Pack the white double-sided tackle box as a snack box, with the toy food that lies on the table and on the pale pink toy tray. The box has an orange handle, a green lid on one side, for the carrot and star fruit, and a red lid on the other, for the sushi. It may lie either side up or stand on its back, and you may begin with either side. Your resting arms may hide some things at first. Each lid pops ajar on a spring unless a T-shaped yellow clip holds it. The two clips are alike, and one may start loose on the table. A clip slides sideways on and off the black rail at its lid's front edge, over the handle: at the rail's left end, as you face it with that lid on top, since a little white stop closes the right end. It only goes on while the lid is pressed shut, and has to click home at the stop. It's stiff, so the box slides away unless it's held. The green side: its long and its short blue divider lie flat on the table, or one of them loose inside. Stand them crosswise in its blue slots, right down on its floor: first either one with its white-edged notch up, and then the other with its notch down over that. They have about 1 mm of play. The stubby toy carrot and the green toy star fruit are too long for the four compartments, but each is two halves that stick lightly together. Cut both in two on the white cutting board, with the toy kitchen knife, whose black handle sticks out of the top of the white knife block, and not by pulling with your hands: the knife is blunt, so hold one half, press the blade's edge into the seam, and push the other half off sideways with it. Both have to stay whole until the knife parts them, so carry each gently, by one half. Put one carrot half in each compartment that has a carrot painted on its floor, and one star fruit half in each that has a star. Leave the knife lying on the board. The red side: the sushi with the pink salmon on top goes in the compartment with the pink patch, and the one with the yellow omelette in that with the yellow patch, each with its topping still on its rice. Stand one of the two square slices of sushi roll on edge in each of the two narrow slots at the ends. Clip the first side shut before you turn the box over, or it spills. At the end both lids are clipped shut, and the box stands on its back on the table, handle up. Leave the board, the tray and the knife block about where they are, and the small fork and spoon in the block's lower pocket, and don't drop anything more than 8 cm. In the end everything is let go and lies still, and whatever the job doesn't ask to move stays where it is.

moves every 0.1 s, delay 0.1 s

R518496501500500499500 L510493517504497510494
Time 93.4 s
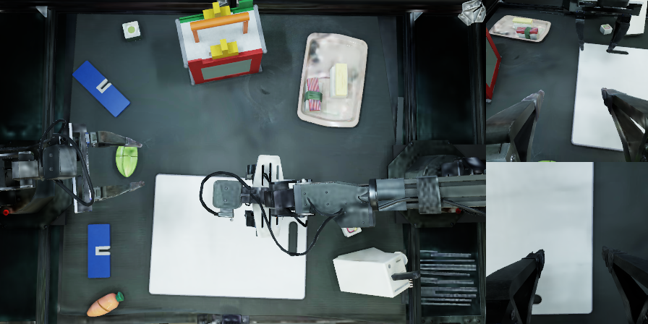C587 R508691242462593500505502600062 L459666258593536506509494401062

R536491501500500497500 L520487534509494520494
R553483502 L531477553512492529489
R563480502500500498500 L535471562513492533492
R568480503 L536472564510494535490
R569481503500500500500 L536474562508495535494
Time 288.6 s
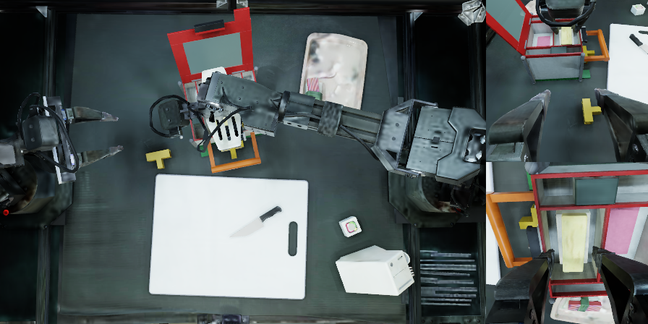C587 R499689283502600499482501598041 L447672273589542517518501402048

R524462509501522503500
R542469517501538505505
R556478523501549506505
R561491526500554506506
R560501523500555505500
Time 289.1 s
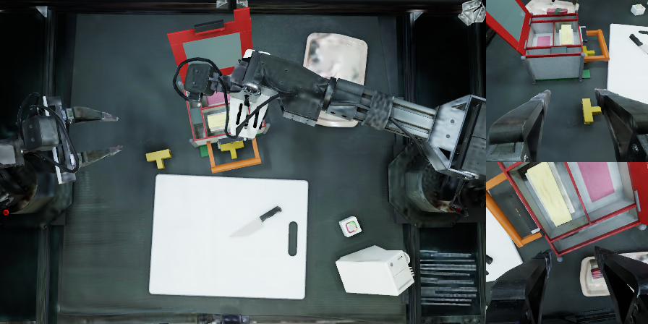C587 R514678287498600501531500595046 L447672273589542517518501402048

R557517520498555502500
R555526518497555501500
R554537517497555499500
R553542517496555498500
R545539515497549497505
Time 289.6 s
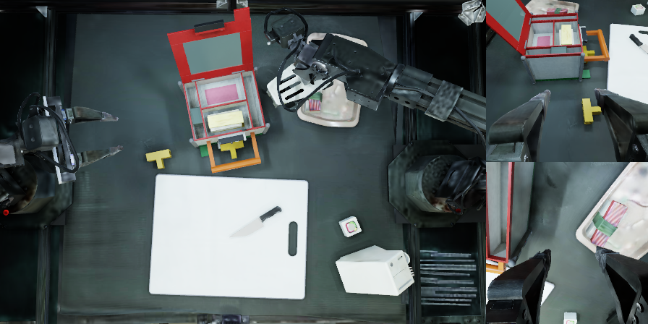C587 R538688294496600501593503537048 L447672273589542517518501402048

R540535514497543497506
R525521508498525498500
R513510504499511498500
R504503501500503499500
R502501500
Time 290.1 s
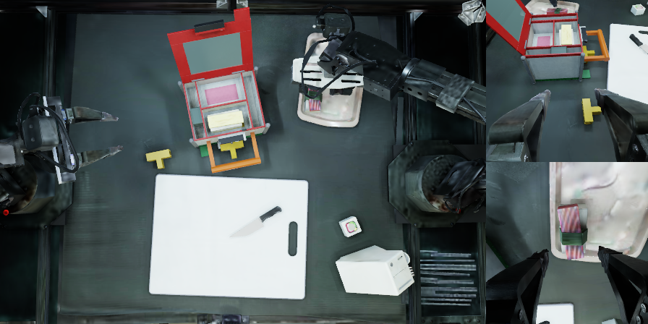C587 R550698298499600499600501492054 L447672273589542517518501402048

R503501499
R502501500
hold
hold
hold
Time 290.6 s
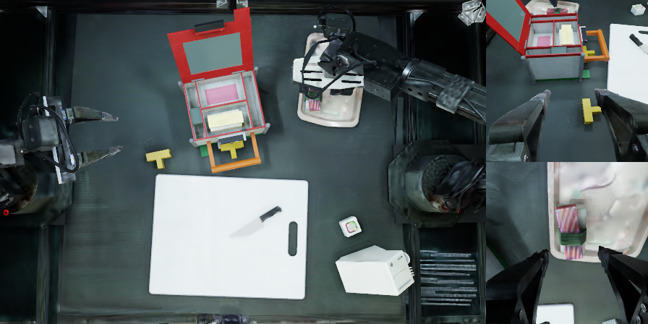C587 R550698298500600499600500491054 L447672273589542517518501402048

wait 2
R500513500
R500525499500498500500
R500529499
R499527499
R499521500
